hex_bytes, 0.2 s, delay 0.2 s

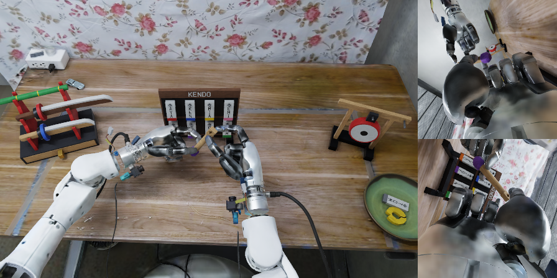R 13 624 451, -72 -39 58, -52 -26 -82, 32, tips 29 -137 246, 30 -179 245, 29 -143 144, 51 -138 138, 63 -148 117. L -30 689 456, 90 -6 -43, 42 32 85, 10, tips -39 159 225, -39 181 226, -14 157 133, 6 160 130, 24 168 117. Camera 877, 0 82 57, 100 0 0

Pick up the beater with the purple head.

7F87E47A67CF7FA85EA3C800800800800800800800800800800800800800800800800800800800800800FFF800800800800800800800800800800800800800800800
